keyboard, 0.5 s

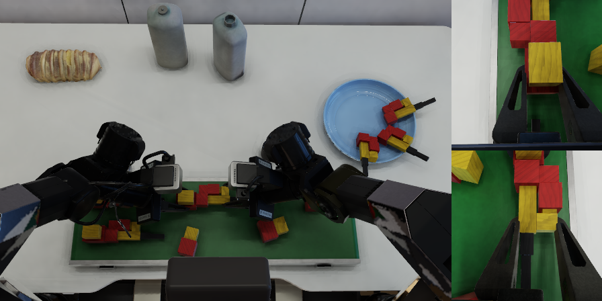R 23 798 211, -77 64 1, 1 0 100, 31. L -64 803 203, 75 66 -1, 1 -2 -100, 28. Camera 865, 2 94 35, 100 -2 0

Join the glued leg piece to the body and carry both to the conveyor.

R> f9 x31 L> f10 s1 x28
